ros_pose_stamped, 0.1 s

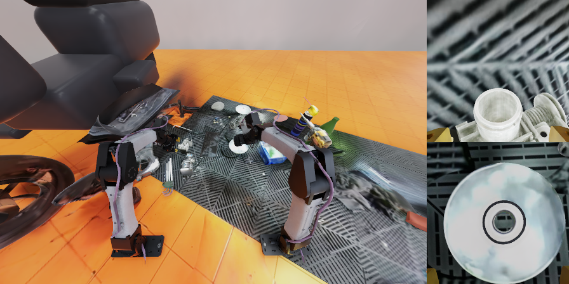R 491 -189 118, 48 13 -87, 25 -97 -1, 71. L 516 235 47, 37 -32 -87, 88 -16 44, 56. Camera 1 0 700, 64 -1 -77, -1 -100 1
right_pose: {position: {x: 0.4912, y: -0.1885, z: 0.1181}, orientation: {x: -0.959, y: -0.121, z: -0.255, w: 0.036}}
right_gripper: {position: 0.0707}
left_pose: {position: {x: 0.5160, y: 0.2345, z: 0.0468}, orientation: {x: 0.761, y: 0.597, z: 0.047, w: 0.250}}
left_gripper: {position: 0.0560}

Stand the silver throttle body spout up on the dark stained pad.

right_gripper: {position: 0.0696}
left_pose: {position: {x: 0.5194, y: 0.2328, z: 0.0327}, orientation: {x: 0.759, y: 0.602, z: 0.044, w: 0.244}}
left_gripper: {position: 0.0481}
